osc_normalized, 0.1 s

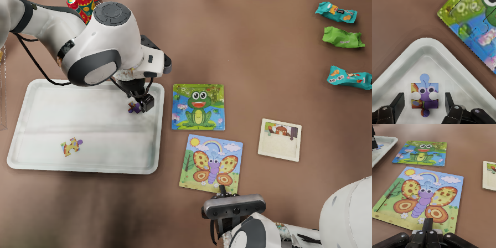R 216 -85 20, 76 12 -64, 14 -99 -1, 0. L 464 155 23, -1 0 -100, -70 -71 0, 61. Camera 8 -14 861, 42 3 -91, 4 -100 -1

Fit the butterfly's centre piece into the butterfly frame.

[0.000, 0.000, 0.000, 0.000, 0.000, 0.000, 1.00, 0.001, 0.000, -0.013, 0.000, 0.000, 0.000, -0.40]
